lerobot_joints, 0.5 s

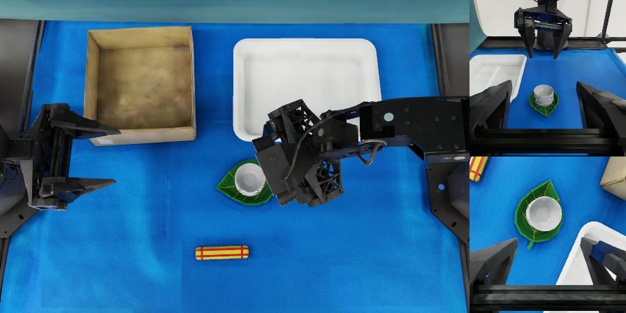R joints -2 -5 28 1 40 -31, 12 -62 147, 2 46 -89, 88 42 23, 68. L joints 0 -46 82 0 -37 0, 1 190 218, 1 -100 1, -100 -1 0, 69. Camera -167 5 798, 28 0 -96, 2 -100 0
{"right_j1.pos": -1.9, "right_j2.pos": -4.9, "right_j3.pos": 27.6, "right_j4.pos": 1.1, "right_j5.pos": 40.4, "right_j6.pos": -31.2, "right_grip.pos": 97, "left_j1.pos": 0.4, "left_j2.pos": -45.9, "left_j3.pos": 82.5, "left_j4.pos": -0.3, "left_j5.pos": -37.1, "left_j6.pos": 0.0, "left_grip.pos": 99}

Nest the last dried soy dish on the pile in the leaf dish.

{"right_j1.pos": -2.4, "right_j2.pos": -21.6, "right_j3.pos": 48.7, "right_j4.pos": 2.0, "right_j5.pos": 19.4, "right_j6.pos": -23.4, "right_grip.pos": 96, "left_j1.pos": 0.4, "left_j2.pos": -45.9, "left_j3.pos": 82.5, "left_j4.pos": -0.3, "left_j5.pos": -37.1, "left_j6.pos": 0.0, "left_grip.pos": 100}
